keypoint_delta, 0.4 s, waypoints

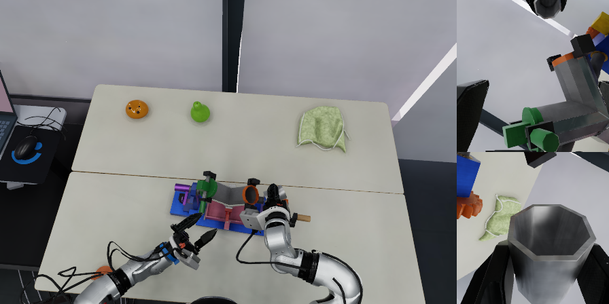R 128 846 325, 8 50 86, -37 -79 49, 39. L -56 890 250, 80 -23 55, 42 87 -26, 81. Camera 1109, 0 88 47, 100 0 0

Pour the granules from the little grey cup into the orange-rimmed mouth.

R530503453430486506472545471 L500500501502503498498496501
